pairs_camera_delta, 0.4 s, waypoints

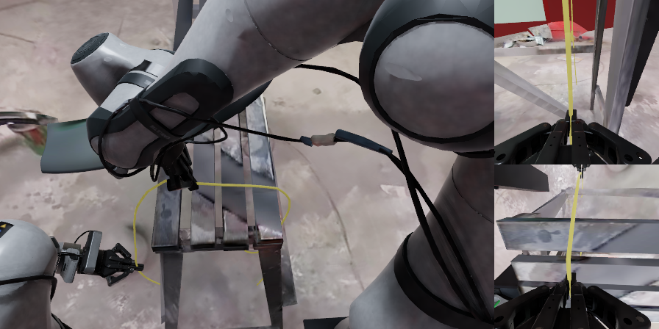R -118 43 767, 30 60 74, -7 -76 64, 6. L -335 320 1105, 88 24 40, 5 80 -59, 6. Camera 1605, 3 -63 -78

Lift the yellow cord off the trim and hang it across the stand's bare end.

R: position x=-2 y=-5 z=-1 rotation rx=+1.8 ry=+1.1 rz=-0.8 grip=-5 | L: position x=+6 y=+6 z=+3 rotation rx=-2.2 ry=-0.2 rz=-0.4 grip=-5
